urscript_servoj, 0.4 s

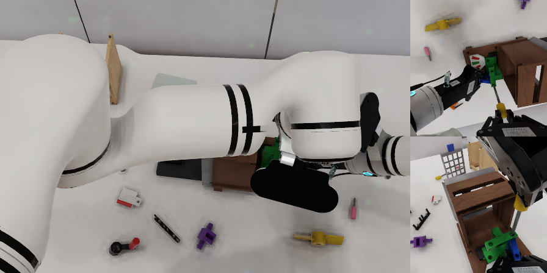R joints 39 97 -122 -48 -75 -43 106, 434 -85 55, 32 62 -72, 89 -46 0, 9. L joints -92 -108 141 63 -52 -72 109, 439 -65 177, 49 -8 -87, 24 97 5, 14. Camera 94 51 776, 46 2 -89, 4 -100 0
servoj([0.6756, 1.6998, -2.1358, -0.8364, -1.3020, -0.7454, 1.8555]) # right
rq_move(218) # right
servoj([-1.6068, -1.8784, 2.4529, 1.0964, -0.9007, -1.2647, 1.9036]) # left
rq_move(197) # left

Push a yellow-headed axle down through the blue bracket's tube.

servoj([0.6759, 1.7003, -2.1349, -0.8354, -1.3012, -0.7461, 1.8543]) # right
rq_move(255) # right
servoj([-1.5910, -1.8970, 2.4651, 1.0756, -0.8873, -1.2389, 1.9027]) # left
rq_move(255) # left
